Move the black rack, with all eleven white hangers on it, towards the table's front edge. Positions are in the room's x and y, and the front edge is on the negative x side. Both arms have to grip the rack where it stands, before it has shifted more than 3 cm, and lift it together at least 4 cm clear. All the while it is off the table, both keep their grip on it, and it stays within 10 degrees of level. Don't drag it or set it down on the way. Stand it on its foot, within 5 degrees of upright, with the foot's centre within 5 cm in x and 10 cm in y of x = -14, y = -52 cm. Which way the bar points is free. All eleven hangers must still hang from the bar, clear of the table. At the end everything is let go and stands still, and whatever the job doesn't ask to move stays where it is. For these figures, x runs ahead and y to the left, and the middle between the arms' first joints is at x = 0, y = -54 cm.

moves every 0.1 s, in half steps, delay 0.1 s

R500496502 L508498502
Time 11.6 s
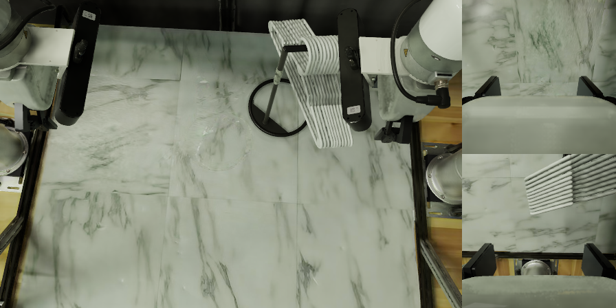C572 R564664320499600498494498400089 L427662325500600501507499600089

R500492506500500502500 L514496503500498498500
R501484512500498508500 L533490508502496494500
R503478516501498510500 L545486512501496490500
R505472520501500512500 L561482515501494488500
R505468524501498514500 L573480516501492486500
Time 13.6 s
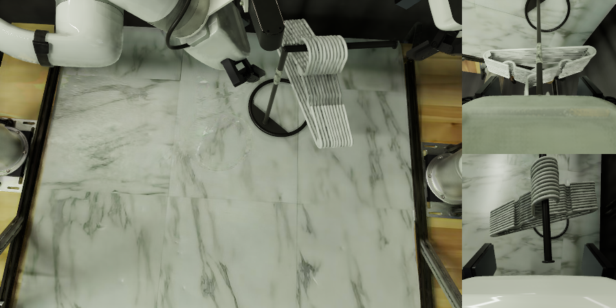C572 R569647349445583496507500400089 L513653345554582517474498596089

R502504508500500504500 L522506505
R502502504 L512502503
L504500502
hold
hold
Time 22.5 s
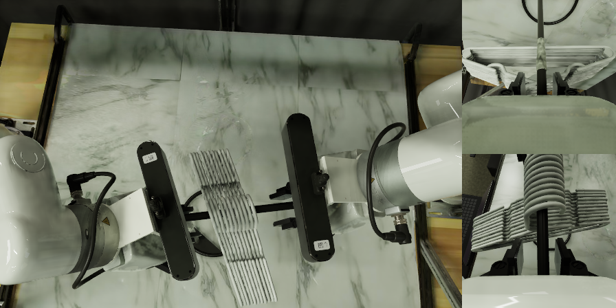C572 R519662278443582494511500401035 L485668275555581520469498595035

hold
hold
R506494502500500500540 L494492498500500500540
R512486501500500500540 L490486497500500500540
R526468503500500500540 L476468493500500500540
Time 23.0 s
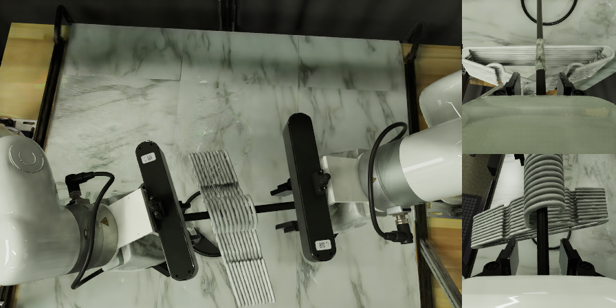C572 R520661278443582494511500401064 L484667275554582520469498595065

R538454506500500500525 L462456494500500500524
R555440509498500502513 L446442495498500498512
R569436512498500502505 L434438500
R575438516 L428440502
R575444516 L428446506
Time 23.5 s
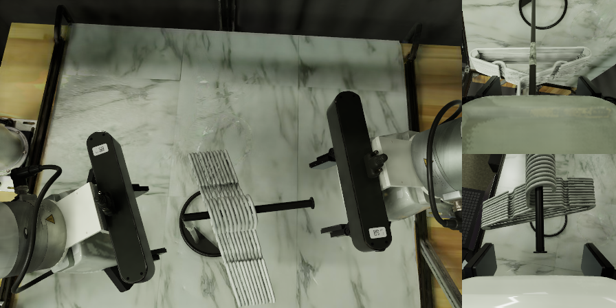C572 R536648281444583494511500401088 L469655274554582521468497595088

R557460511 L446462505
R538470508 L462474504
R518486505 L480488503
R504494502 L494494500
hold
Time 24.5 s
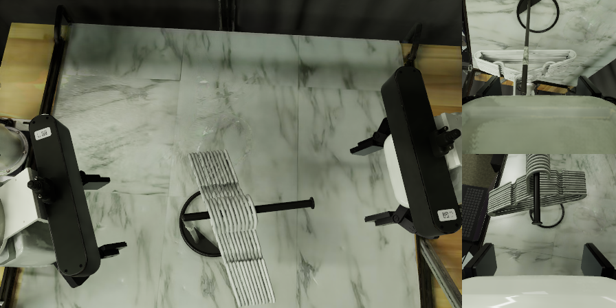C572 R545642283443582493511500401088 L461649275554582520468498595088

hold
hold
hold
hold
hold
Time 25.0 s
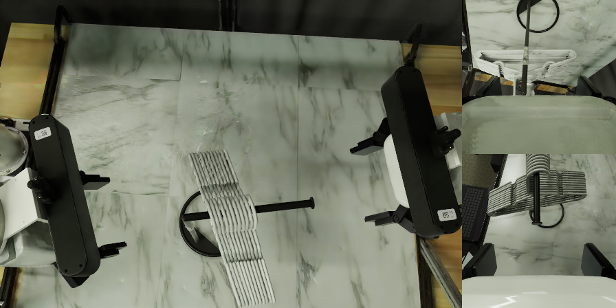C572 R545642283443582493511500401088 L461649275554582520468498595088

hold
hold
hold
hold
hold
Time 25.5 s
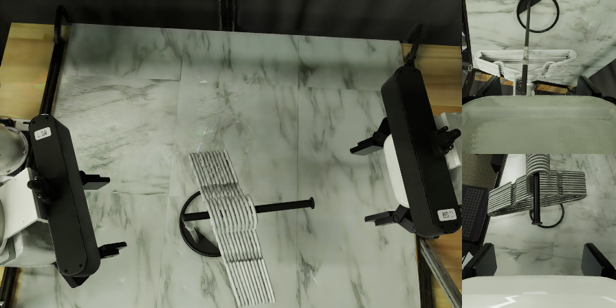C572 R545642283443582493511500401088 L461649275554582520468498595088

done
